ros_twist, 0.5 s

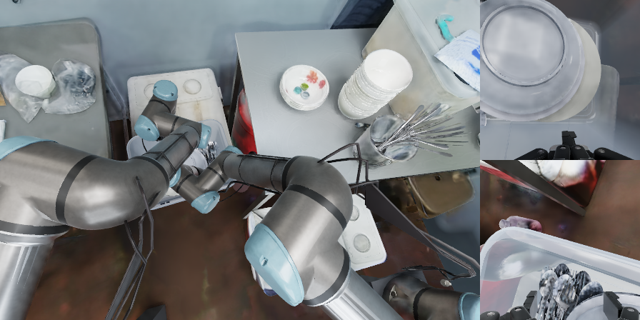R 531 43 -294, 13 -41 -90, -31 85 -43, 74. L 720 198 -277, -10 21 -97, -14 96 22, 0. Camera 259 88 701, 31 -18 -93, -22 -97 11

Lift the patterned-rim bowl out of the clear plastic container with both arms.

right_twist: {linear: {x: 0.011, y: -0.032, z: -0.039}, angular: {x: -0.10, y: -0.08, z: 0.05}}
right_gripper: {position: 0.074}
left_twist: {linear: {x: -0.001, y: 0.000, z: 0.000}, angular: {x: 0.00, y: 0.00, z: 0.00}}
left_gripper: {position: 0.000}
